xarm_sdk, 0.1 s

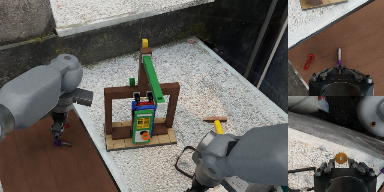R 433 -214 12, 12 12 -99, -72 70 0, 35. L 653 193 32, 2 18 -98, -100 7 -1, 5. Camera 2 3 869, 71 -10 -69, -7 -100 7
right.set_servo_cartesian([432.8, -214.1, 12.0, -179.9, 9.7, -134.1])
right.set_gripper_position(296)
left.set_servo_cartesian([653.4, 193.3, 32.0, -179.5, 10.5, -93.8])
left.set_gripper_position(45)

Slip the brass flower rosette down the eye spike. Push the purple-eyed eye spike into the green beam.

right.set_servo_cartesian([432.3, -214.0, 13.0, -179.9, 9.7, -134.1])
right.set_gripper_position(0)
left.set_servo_cartesian([654.2, 193.0, 32.9, -179.6, 10.4, -93.8])
left.set_gripper_position(0)
